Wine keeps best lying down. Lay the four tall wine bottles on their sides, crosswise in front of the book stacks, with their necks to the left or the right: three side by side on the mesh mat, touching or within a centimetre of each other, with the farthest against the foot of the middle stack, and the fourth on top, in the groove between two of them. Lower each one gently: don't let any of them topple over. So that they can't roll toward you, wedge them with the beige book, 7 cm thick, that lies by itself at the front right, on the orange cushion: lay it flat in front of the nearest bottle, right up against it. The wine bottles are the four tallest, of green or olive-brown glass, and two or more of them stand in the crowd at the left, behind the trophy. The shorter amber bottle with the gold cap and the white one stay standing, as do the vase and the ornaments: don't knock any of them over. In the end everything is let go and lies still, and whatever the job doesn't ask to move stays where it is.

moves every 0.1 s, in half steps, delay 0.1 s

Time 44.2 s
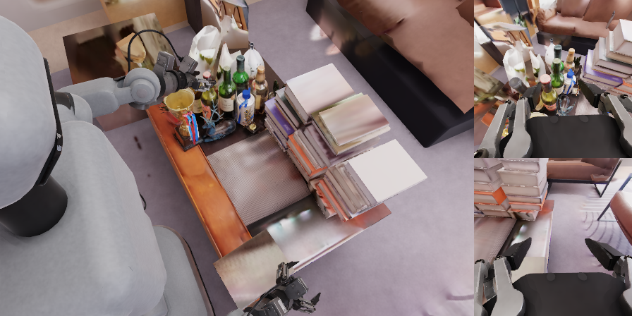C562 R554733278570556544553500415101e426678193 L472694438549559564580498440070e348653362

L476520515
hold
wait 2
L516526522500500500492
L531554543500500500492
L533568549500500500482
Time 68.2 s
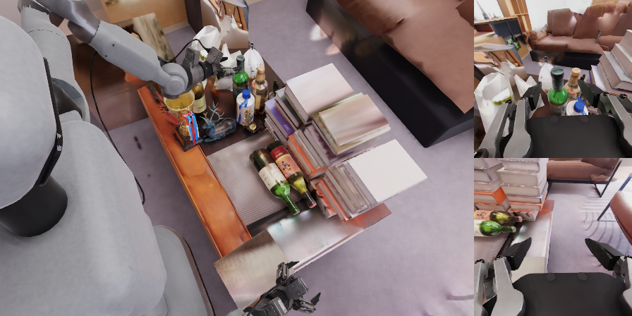C562 R554733278570556544553500415101e426678193 L497702464563543565572499430069e388606412

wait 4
L520520520500500500492
L539542541500500500492
L543548549502500501483
L533546549503500502487
L519528532502500501460
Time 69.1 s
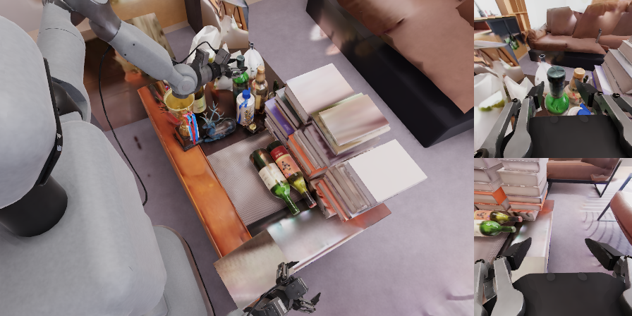C562 R554733278570556544553500415101e426678193 L504708470564542564571498430059e400606415

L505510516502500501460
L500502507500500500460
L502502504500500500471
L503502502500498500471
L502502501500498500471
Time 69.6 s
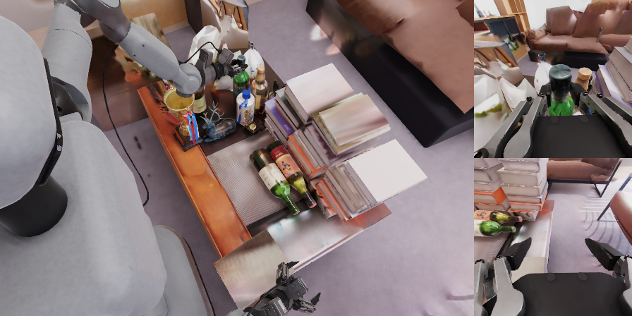C562 R554733278570556544553500415101e426678193 L507711474564542564571500430030e404607416

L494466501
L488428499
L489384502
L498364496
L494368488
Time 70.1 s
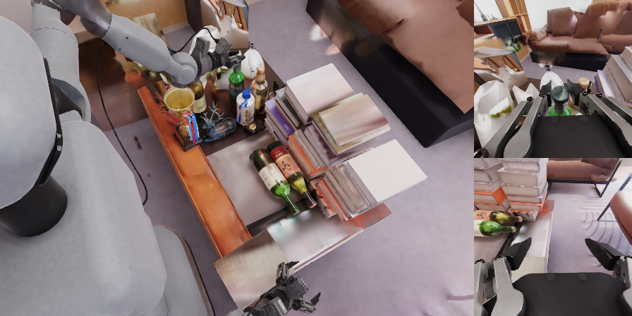C562 R554733278570556544553500415101e426678193 L504698474563543565571501430022e391605413

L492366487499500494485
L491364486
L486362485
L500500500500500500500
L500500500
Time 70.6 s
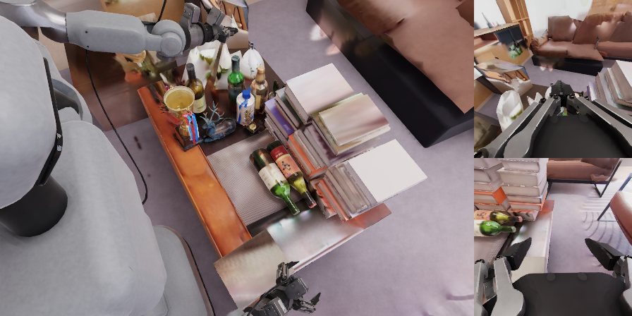C562 R554733278570556544553500415101e426678193 L500671472563544564571500430000e367612402

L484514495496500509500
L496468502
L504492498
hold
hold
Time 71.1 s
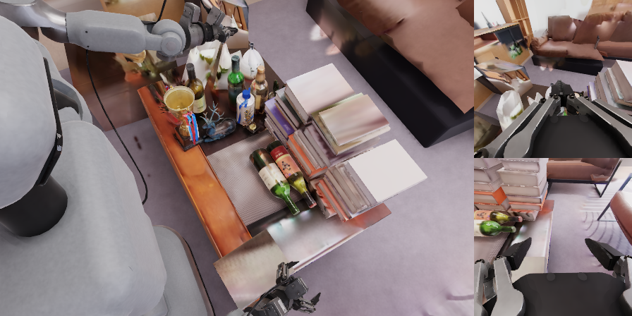C562 R554733278570556544553500415101e426678193 L500671472563544564571501430000e367612402

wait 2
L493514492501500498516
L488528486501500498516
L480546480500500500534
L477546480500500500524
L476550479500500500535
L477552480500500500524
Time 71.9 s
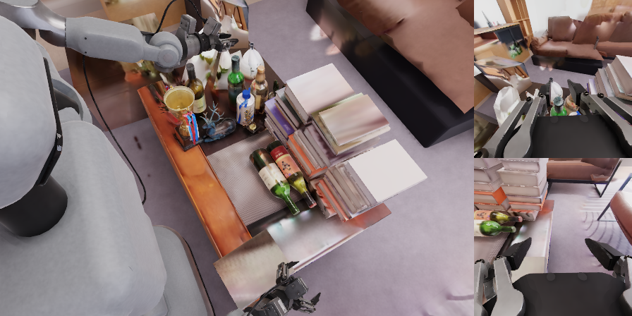C562 R554733278570556544553500415101e426678193 L496678468564542565571500430036e367611402

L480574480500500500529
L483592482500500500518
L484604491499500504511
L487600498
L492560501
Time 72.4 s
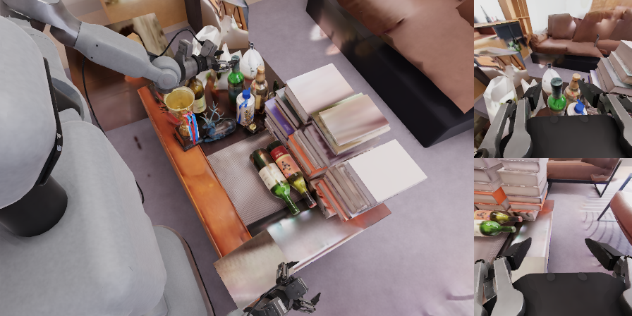C562 R554733278570556544553500415101e426678193 L494696465564541565572498430069e375607407

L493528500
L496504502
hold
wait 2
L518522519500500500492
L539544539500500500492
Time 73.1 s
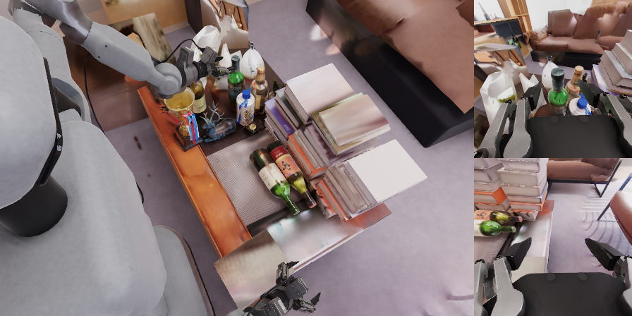C562 R554733278570556544553500415101e426678193 L493702465564542565572499430069e384606411

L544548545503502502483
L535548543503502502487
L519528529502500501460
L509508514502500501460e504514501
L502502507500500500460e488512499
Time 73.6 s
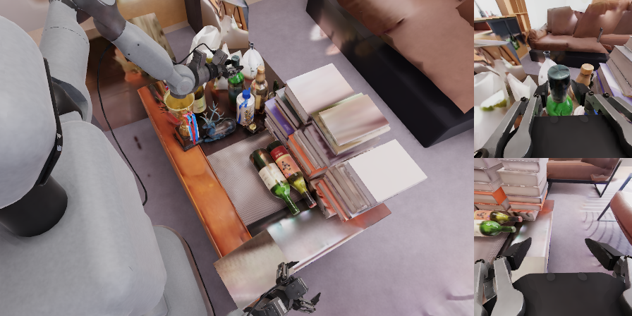C562 R554733278570556544553500415101e426678193 L501711473564542564571499430043e404605416

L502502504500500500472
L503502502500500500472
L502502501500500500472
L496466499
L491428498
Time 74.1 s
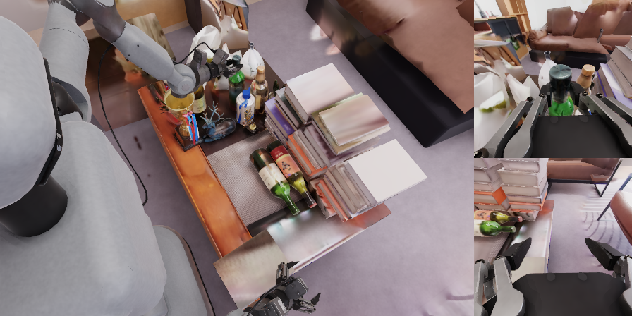C562 R554733278570556544553500415101e426678193 L502711474564542565571499430029e403607416

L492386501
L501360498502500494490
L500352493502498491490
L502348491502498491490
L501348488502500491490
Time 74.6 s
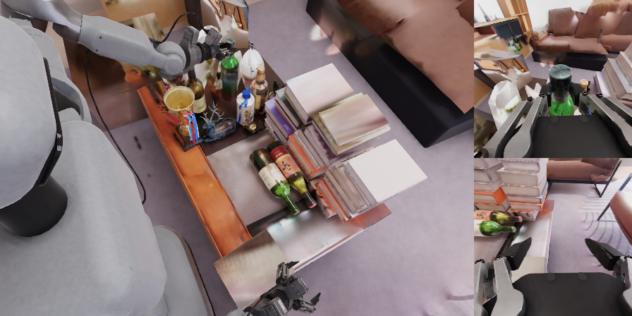C562 R554733278570556544553500415101e426678193 L496688473562545564572501430029e374609406

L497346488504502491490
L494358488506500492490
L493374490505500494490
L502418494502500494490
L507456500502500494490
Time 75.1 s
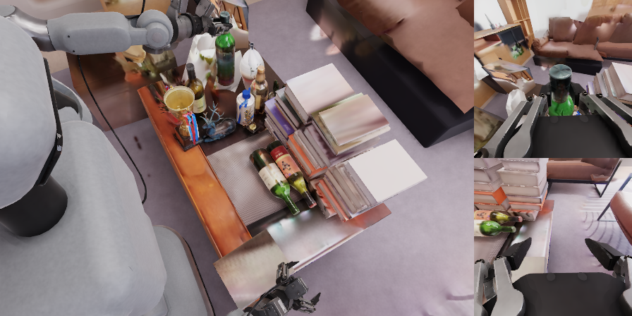C562 R554733278570556544553500415101e426678193 L492661469563544564571500430029e358617395

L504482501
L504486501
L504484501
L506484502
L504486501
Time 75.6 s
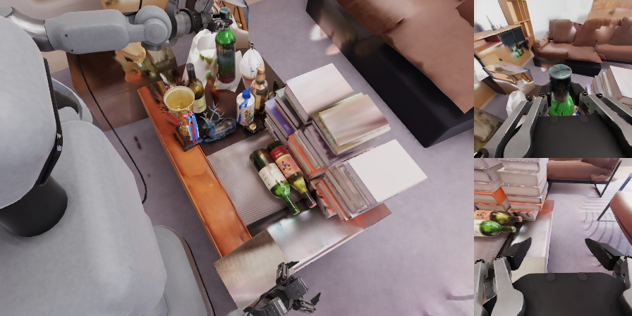C562 R554733278570556544553500415101e426678193 L492658469563544564571499430029e358618394

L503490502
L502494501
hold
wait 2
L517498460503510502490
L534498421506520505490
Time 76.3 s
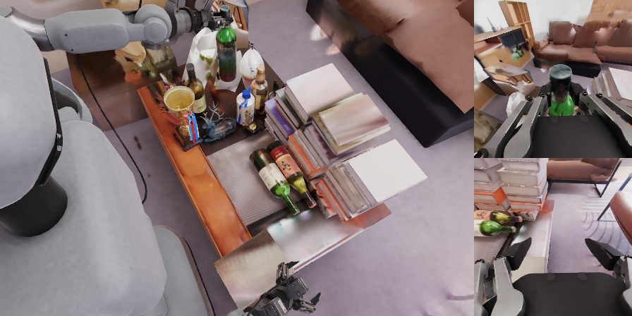C562 R554733278570556544553500415101e427678193 L493657469564542564571500429029e358618394

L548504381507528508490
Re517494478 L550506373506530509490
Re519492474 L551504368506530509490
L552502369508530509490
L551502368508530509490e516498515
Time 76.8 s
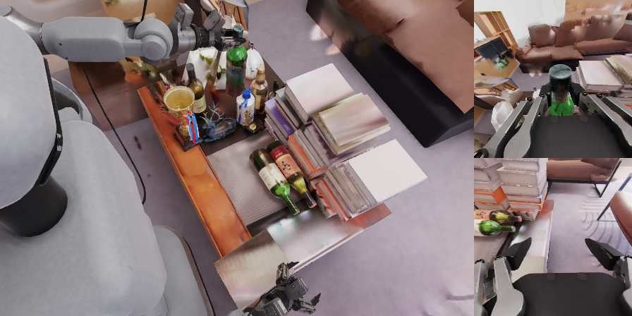C562 R554733278570557544553500415101e428678190 L504656444574542552555508417029e357616394

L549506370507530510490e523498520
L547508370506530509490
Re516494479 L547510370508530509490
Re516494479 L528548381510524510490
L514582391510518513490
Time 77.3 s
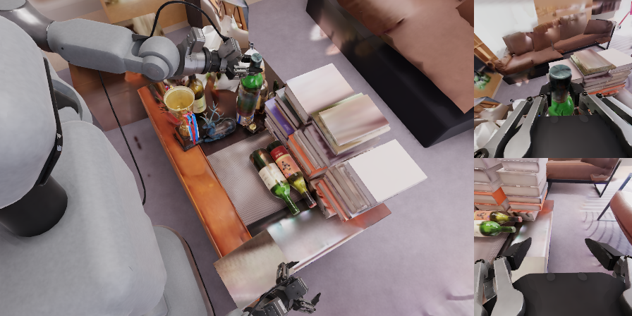C562 R554733278570556544553500415101e430677189 L518656410583544534528519406029e366613401

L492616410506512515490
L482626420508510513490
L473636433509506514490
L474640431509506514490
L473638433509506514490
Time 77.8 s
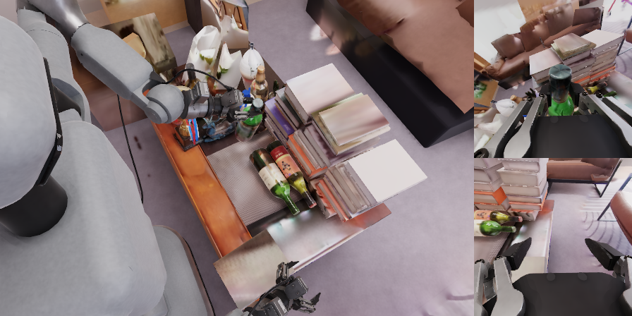C562 R554733278570556544553500415101e430677188 L517681390583546531519530406029e389606412

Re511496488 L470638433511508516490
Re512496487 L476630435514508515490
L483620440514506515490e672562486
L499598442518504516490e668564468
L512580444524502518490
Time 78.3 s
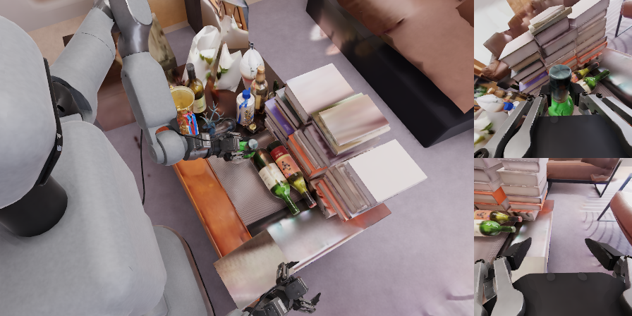C562 R554733278570556544553500415101e433676185 L514710374580551533511541410029e430614414

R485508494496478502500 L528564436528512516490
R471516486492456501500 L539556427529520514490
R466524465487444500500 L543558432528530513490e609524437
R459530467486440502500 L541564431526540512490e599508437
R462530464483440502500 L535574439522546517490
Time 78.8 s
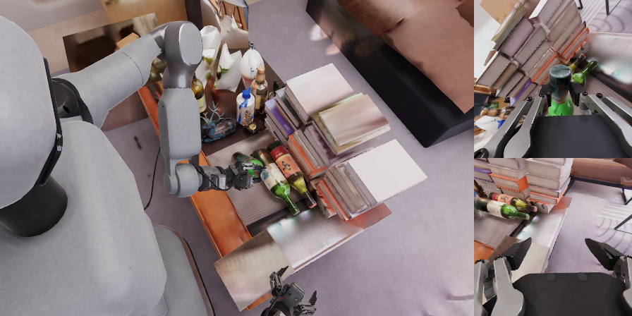C562 R547735277552559562578497437101e444667172 L524724355580552531491561421030e461625401

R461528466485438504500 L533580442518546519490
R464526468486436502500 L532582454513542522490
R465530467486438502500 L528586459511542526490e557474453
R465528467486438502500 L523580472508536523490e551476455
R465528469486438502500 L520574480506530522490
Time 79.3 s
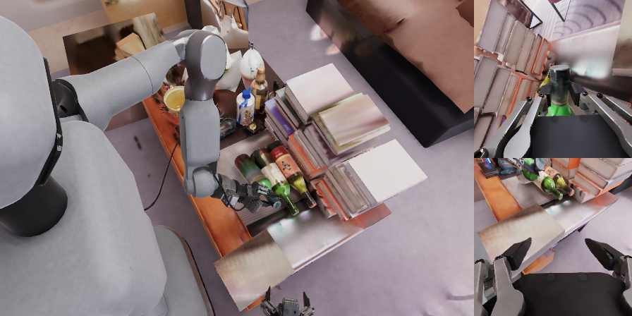C562 R535741270510568573600495491101e467654160 L533743339577564504451563439030e476622389

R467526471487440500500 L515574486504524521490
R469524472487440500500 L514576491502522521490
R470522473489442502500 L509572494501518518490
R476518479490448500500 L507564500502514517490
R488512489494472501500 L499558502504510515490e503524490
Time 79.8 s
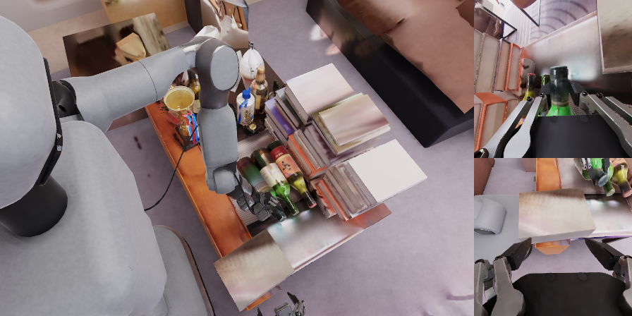C562 R524747262471575559589499546101e484655165 L538759332564576489430552452030e483621382

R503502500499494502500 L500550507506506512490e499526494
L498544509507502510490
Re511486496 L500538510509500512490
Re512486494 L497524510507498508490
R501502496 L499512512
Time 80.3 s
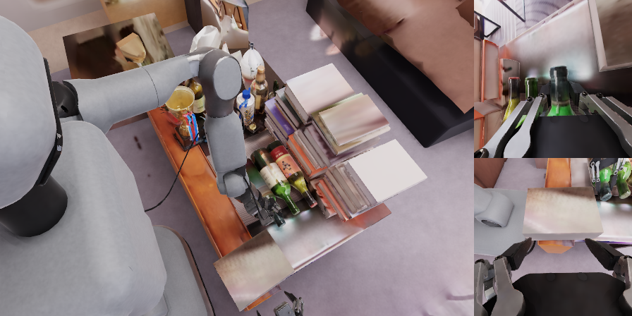C562 R523748262466576555585500553101e488656168 L539769331556582488422546457030e484625379

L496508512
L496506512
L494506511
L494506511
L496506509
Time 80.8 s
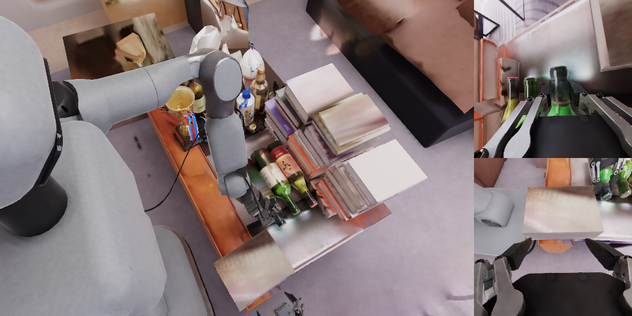C562 R523748262466576555585500552101e489655168 L539769331555582489423546457030e485625378

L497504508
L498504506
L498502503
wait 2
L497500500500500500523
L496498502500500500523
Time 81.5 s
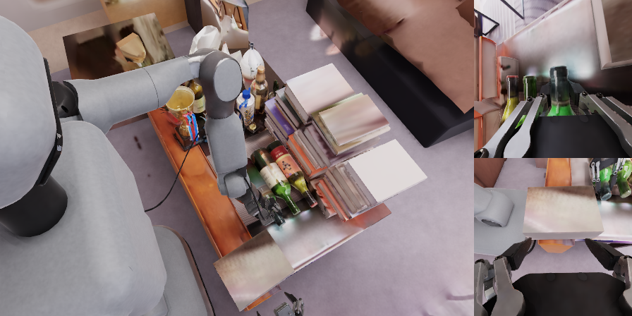C562 R523748261466576555585500552101e489655168 L539770332555583490423547457030e484625378

R498534503 L493494502500500500521
R497566508 L493490500500500500507
R489586512 L472458504
R492586511 L451428509498498499500e472448551
R486564519 L441410533492482494500e447444575
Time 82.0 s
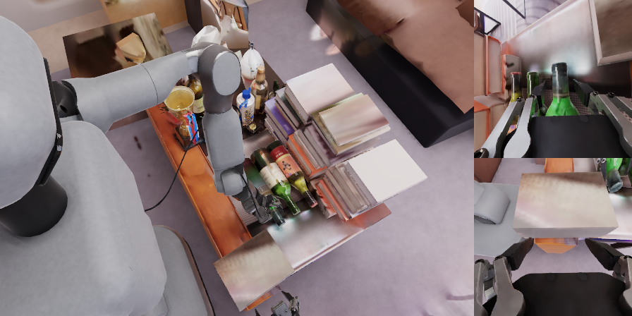C562 R523761263466576555585499553101e488661173 L535764334556582491423548457051e482621382

R480542530 L440406547486468492500
R473518550 L441408566483458490505
R465506564 L445410574481452486505
R458498576 L444414578479450484506
R450496587503500500500 L446416577478450486500
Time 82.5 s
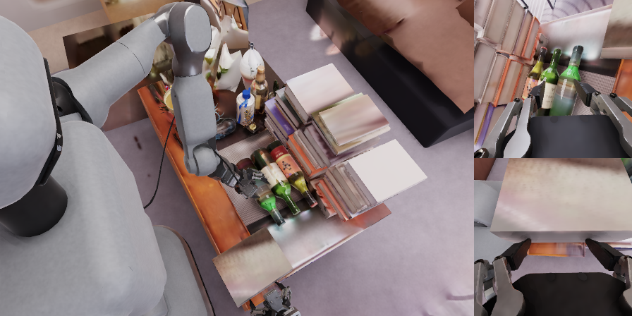C562 R519769271467577555586500552101e487668178 L524744350565576502445549432055e466611400

R449494589 L448414581481450486500
R448494586 L450412580481450486500
R448496586503500502500 L450414580479450484505
R451496586 L452412581480448483505
R453494587 L452412581480448483506
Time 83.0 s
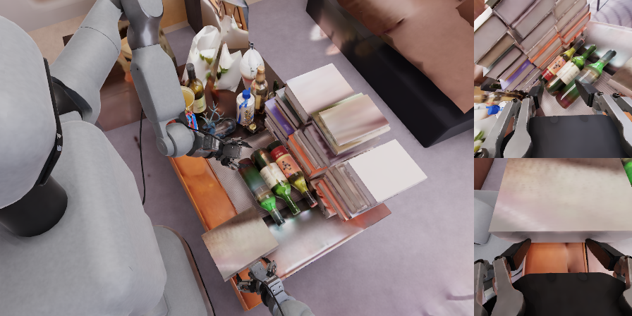C562 R507769293468577555586500550101e484675186 L509720375569568523493538408061e432603414

R454494588503500500500 L454412578480450483500
R454494588 L455412584483450482500
R454494585 L454412585483450482500e303520470
R456494587 L449422589483454482500e271564437
R456494587 L446426592484456481500
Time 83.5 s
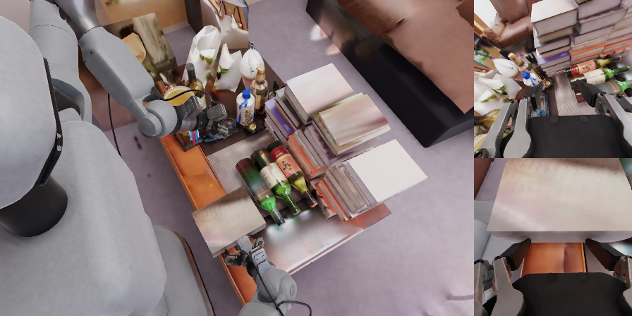C562 R497769313468577556587499550101e482682196 L496701398563565544539522411065e390603411

R455496584 L435440601486460485505
R458496581 L434450598488464486505e338604362
R466492519502502501480 L427464605491468486500e371592362
R475490459502502501480 L428474604492474484500
R453496425505508504462 L415486611496476492500
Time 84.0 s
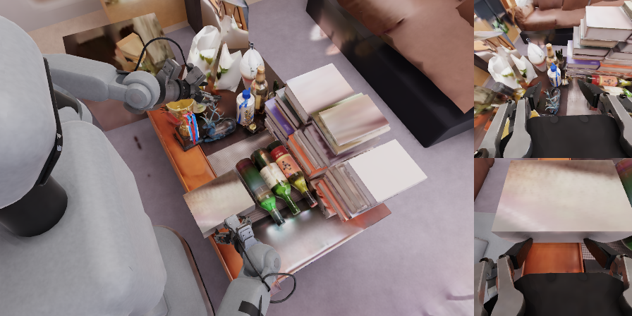C562 R489768326468576557587499550091e479686203 L479690422554564554567506426069e349623384

R427492434509516504472 L409492609496478495500
R396494435511518508460 L411510603496482495500
R392492437511520508471 L410526605496484495500
R400494440511518508462 L422546589498490499500
R405494444511516508475 L431556576500494500500
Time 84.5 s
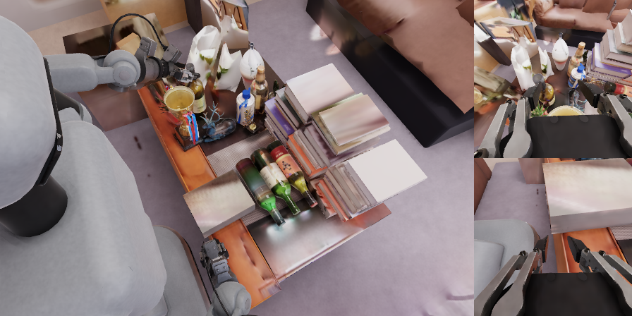C562 R471767310475569567593498536035e463678183 L458693447549564559577499436069e338625368

R448496466505510504485 L461540539
R478500486 L481516516
R503496502
L503496500
L503496500
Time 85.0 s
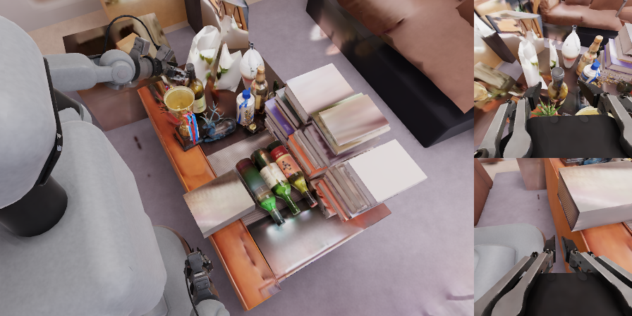C562 R461766304477567571595500531016e454672175 L451699454548565560578499438069e338624367

L503496500
L503496500
hold
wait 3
R483500540
R467500578
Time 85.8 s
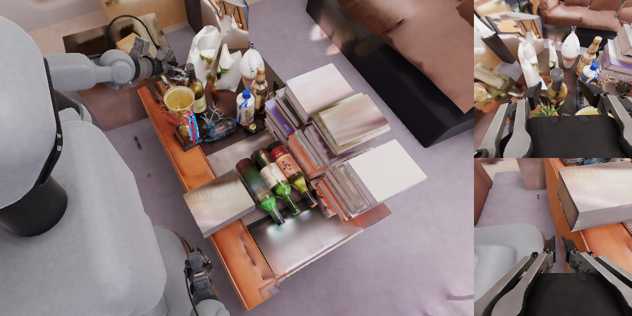C562 R461766305478567571595499530016e454673177 L451699454548564560578499438069e338624367

R451494613
R451498616
R471498596 L516530519500500500493
R494500572 L531560538500500500493
R520504540 L531572545499498502482
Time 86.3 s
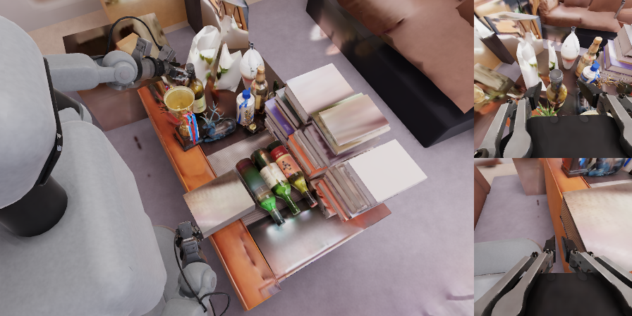C562 R452766329478566571595500530016e450684192 L454702456549564560578499437066e340625370

R525500526 L525568543499498502486
R531502515 L515542526499500502460
R537500517 L504520511499500502460
R537500517 L502506504500498500460
R537500517 L502504501500498500472
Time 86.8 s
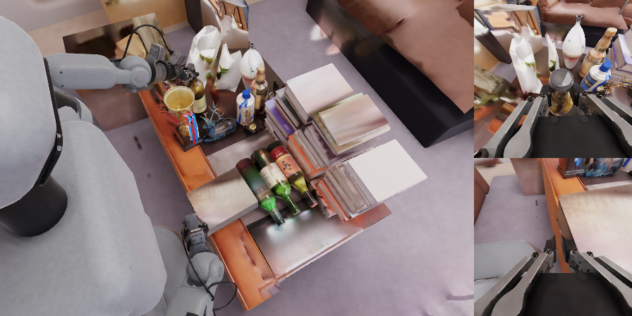C562 R456766334476567571595500531014e453687198 L458712463548564560578500438029e347628380

R529500511 L502506501500500500472
R524498508 L502506501500500500472
R514498501 L500466500
R507498498 L498426499
R500498493 L510378507
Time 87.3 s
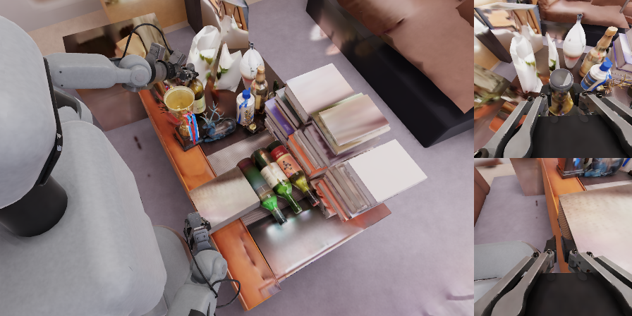C562 R458766336476567571595501531014e454688200 L457710462547566559578500438029e346627379

R493498490 L520352513e486498479
R493500492 L526348515e495494494
R495500496 L531350518
L537352520
L542352521
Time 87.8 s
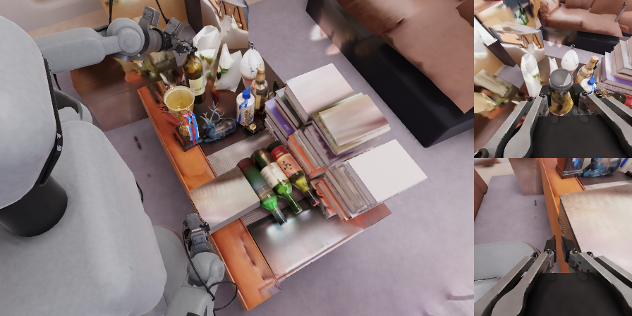C562 R457766334478567571595500530014e453687198 L461680464547566559579500438029e344625377

L540362520505500496490e522464541
L536372519505500496490e522454541
L518424513
L503466512
L498494506
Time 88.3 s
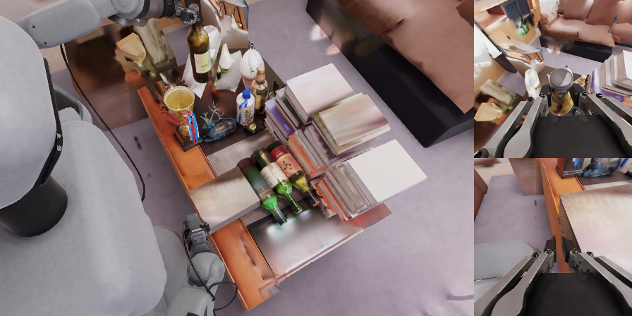C562 R457766334478567571595500530014e453687198 L468655466548564560578500438029e348620384

L499494504
L502492504
L502492504
L502492504
L500494503
L502494501
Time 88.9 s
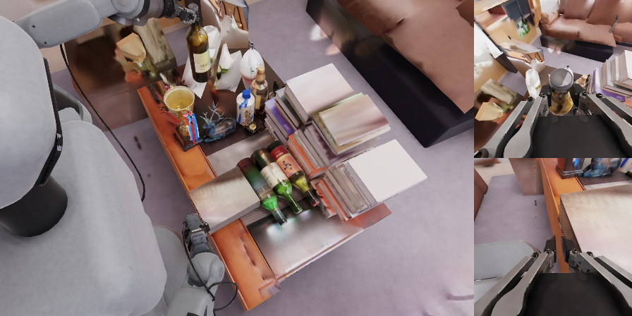C562 R457766334478567571595500531014e453687198 L468655467547564560579500438029e348620385

hold
hold
hold
hold
L529502464502510501490
L559504431504520505490
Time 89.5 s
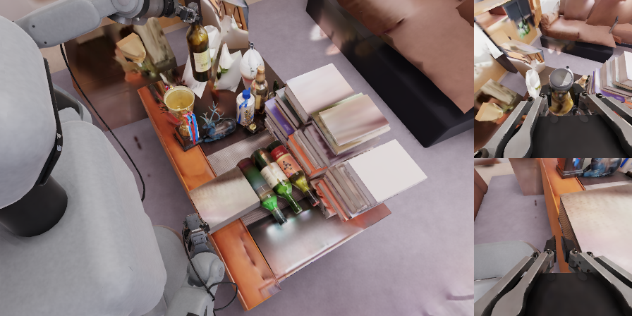C562 R457766334478567571595500531014e453687198 L468654466548564560578500438029e349619385

L584508400506530509490
L588510391506532509490e520456530
L587512390506532509490e527452535
L586510387507532510490
L585510389508530509490
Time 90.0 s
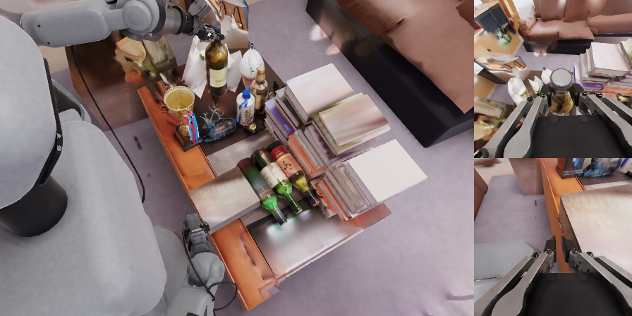C562 R457766334478567571595500531014e453687198 L489655443558564550561508421029e355613392

L587508390507530508490
L586512392506532509490
L584512393506532509490
L585520396508528509490
L584530398510526510490
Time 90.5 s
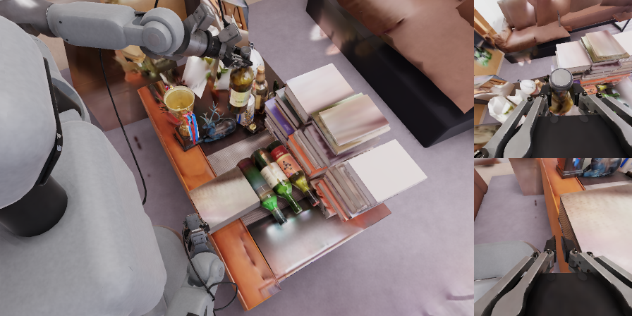C562 R457766334478567571595500531014e453687198 L511656416566565538537516409029e372608405

L580560410512522514490
L576584424515516516490
L570604440517510518490
L566610445518508516490
L564614448518508516490
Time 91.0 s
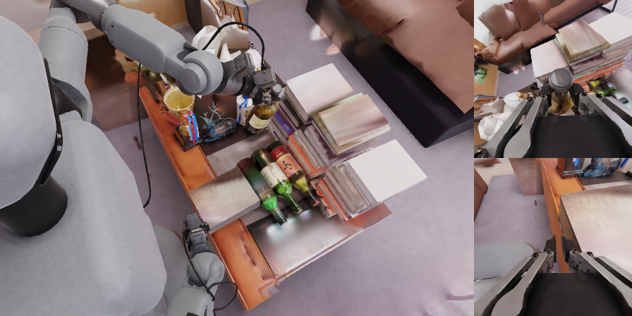C562 R457766334478567571595500531014e453687198 L532672395564567537521531407029e407604415

L564614451520508517490e672504486
L560608453520506517490e670504469
L555598459522504517490
L546584462524502515490
L533576459525502516490e637514433
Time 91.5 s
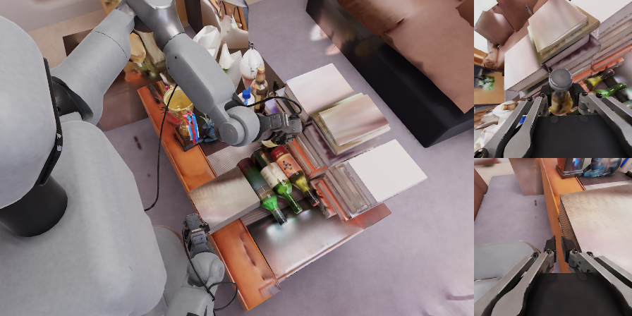C562 R457766334478567571595500531014e453687198 L547695382559569543511546412029e445607411

L533568449531508515490e635504419
L537564443535516513490
L537572437536530509490
L537578437534540505490e581520418
L529588444527544507490e565512426
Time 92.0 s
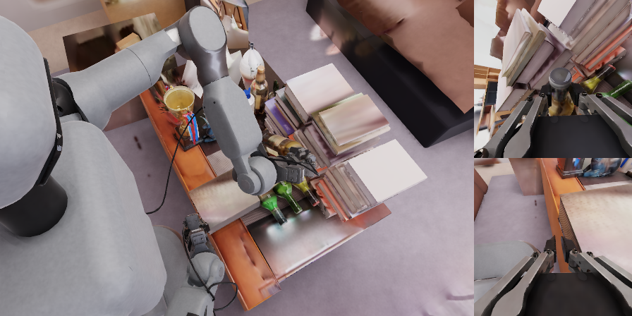C562 R457766334478567571595500531014e453687198 L559712365561560552494569428029e476613391

L530590450526546509490
L522588464522542511490
L513588470518538513490
L509582482515532514490
L508582483512530514490
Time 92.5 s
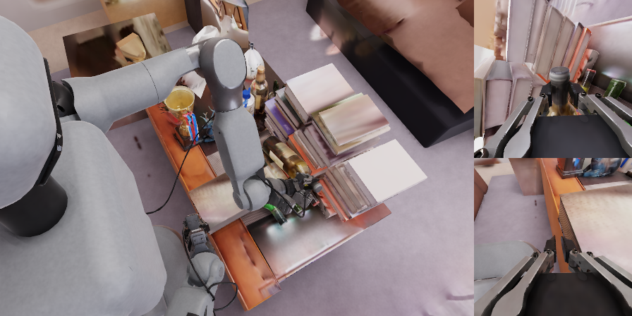C562 R457766334478567571595500531014e453687198 L567729351574556537467578447028e487617377

L504574491509526512490
L504568495507522510490e499530492
L499560502510516510490e496532495
L498550506510510510490
L496544505510506510490
